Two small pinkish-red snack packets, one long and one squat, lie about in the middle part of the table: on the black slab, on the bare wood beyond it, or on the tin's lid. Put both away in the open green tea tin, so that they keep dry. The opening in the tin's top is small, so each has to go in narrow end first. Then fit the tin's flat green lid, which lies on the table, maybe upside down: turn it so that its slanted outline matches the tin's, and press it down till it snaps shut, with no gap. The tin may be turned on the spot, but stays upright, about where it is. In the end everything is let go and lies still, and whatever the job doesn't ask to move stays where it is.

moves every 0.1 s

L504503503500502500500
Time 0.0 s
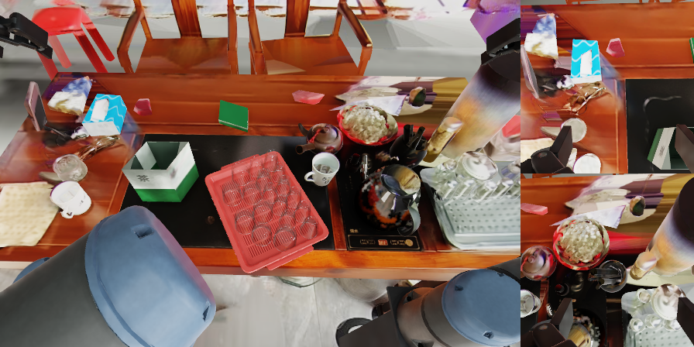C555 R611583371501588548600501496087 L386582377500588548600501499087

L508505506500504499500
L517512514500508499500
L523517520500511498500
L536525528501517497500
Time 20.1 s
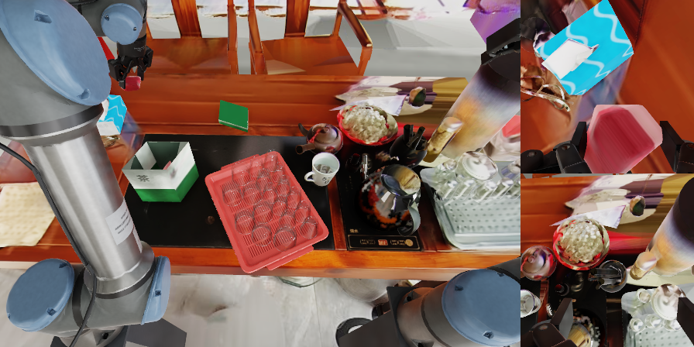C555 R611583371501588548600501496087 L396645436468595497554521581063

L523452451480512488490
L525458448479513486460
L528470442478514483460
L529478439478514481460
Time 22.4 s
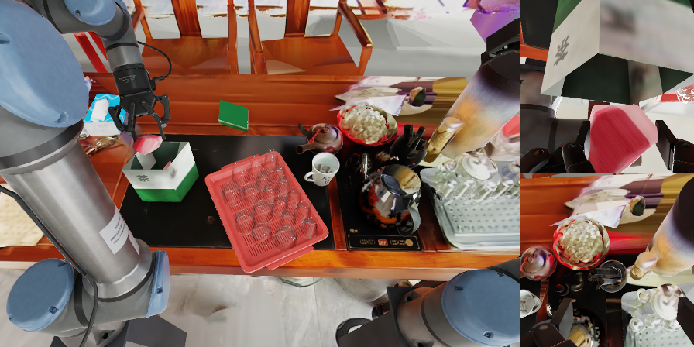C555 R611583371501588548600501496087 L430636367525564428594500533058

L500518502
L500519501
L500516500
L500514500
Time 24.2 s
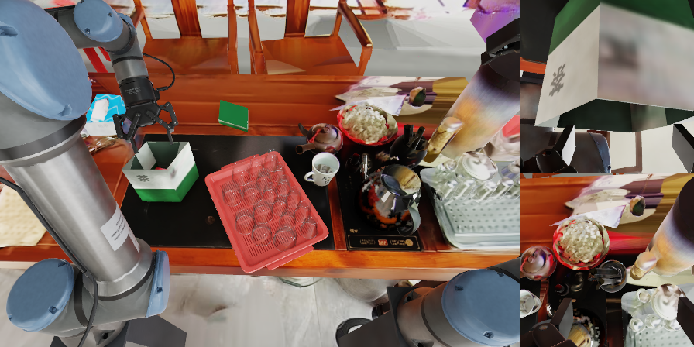C555 R611583371501588548600501496087 L430644367525564428594500533083

L500496501
L500492501
L501485498505500502500
L502480495509500503500
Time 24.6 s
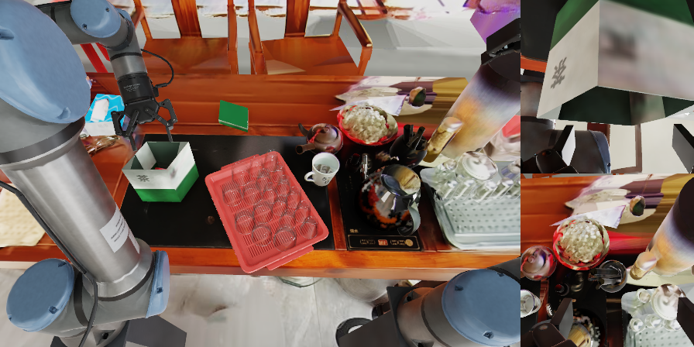C555 R611583371501588548600501496087 L430642367525565429594500533083

L504478488520500507500
L505479485527501510500
L506480480535501513500
L506481480538500514500
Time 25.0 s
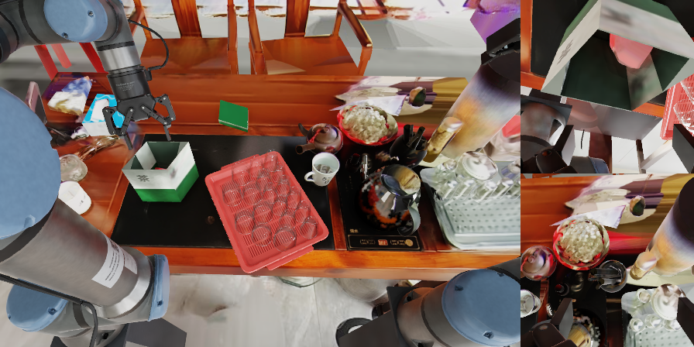C555 R611583371501588548600501496087 L432633362514589458595500533083

L506484480537500513500
L506484482535500512500
L504488487525500509500
L502491490518499506500
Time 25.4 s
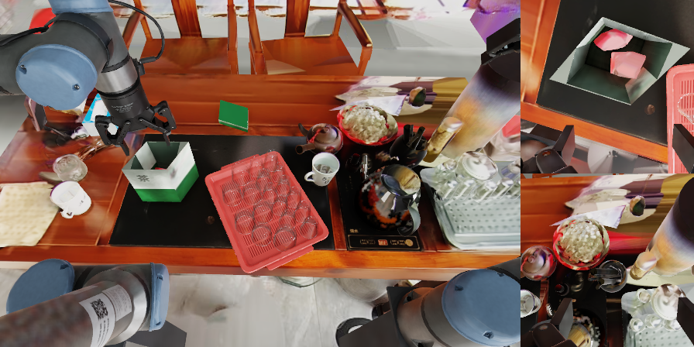C555 R611583371501588548600501496087 L434628356501600496594500533083

L501497496508499502500
L501499498504500501500
hold
hold
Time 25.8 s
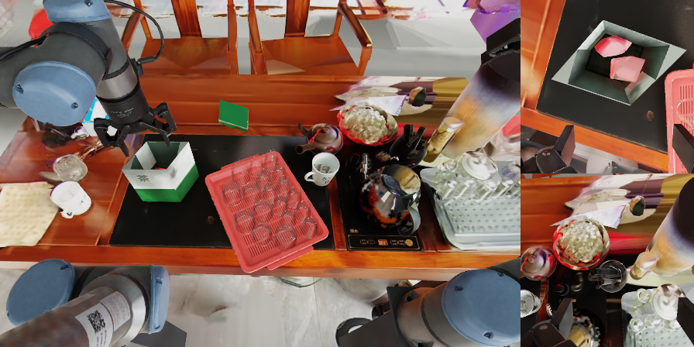C555 R611583371501588548600501496087 L434627355500600501594500533083

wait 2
R496503502 L500495502
R492505504499499500500 L501490504
R482512509499497500500 L502478511499499499500
R475517513498496500500 L503471516
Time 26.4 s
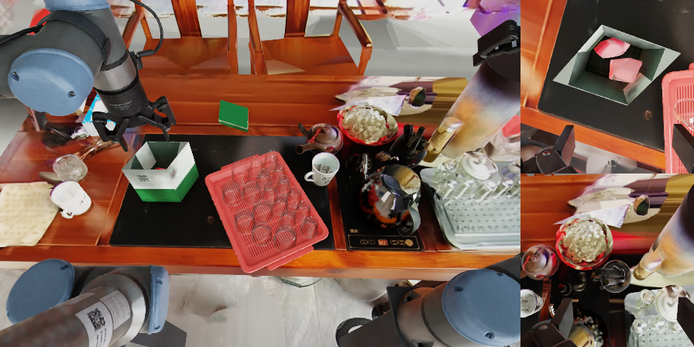C555 R607585373500588548600501498087 L434623357500600501594499534083

R462526519497494500500 L506461528498498499500
R455530522496494499500 L508459535498498499500
R447535524496492499500 L512461548498497498500
R444537525496492499500 L513467555498496498500
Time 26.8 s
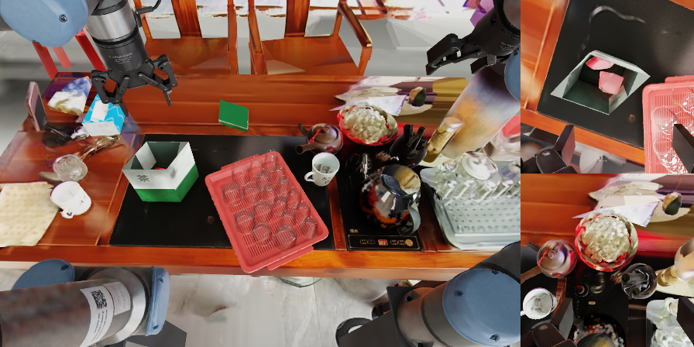C555 R591596381496590544600501507087 L437609371502600498593499536083

R443539525496492499500 L516478564497495498500
R442539525496492499500 L518485569496495498500
R443538525496492499500 L519494572496496498500
R442538525496492499500 L520497573497496498500
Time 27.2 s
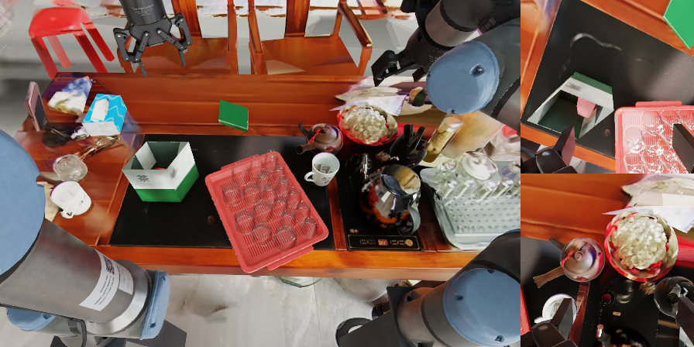C555 R570610390493592538599500517087 L443604396504600494591498542083

R442538525496492499500 L520500573497495498500
R441537525496492499500 L521501573496495498500
R442537525496492499500 L522503573496495498500
R442537525496492499500 L523506572496495499500
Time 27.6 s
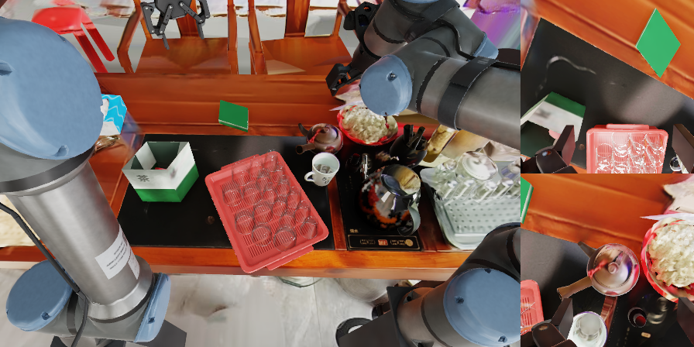C555 R549623399491594533596500526087 L451604422507599490588498548083

R442537526497492499500 L522514566496495499500
R442538526496491499500 L521523561496496499500
R442538526496491498500 L518538551496496498500
R442538525496492498500 L517547546497496499500
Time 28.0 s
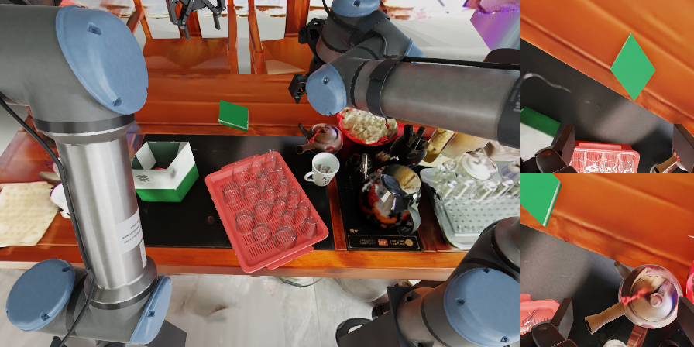C555 R528637409490596527593500537087 L458614444509599486585499552083

R441538525497492498500 L513559534498497499500
R441538525496492499500 L511565528
R442538526496492499500 L508571519499499499500
R442538526496492498500 L507574515
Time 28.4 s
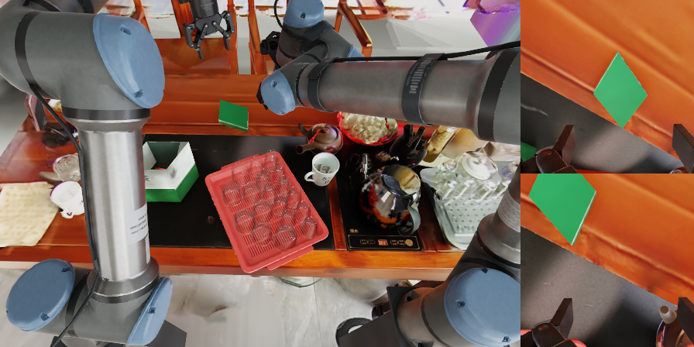C555 R508651418489597522589500545087 L461637453510598485584499554083

R445537524497492498500 L505572510498499500500
R447536522497492498500 L504569507
R457530518497494499500 L503556505
R464526515497495499500 L503548504
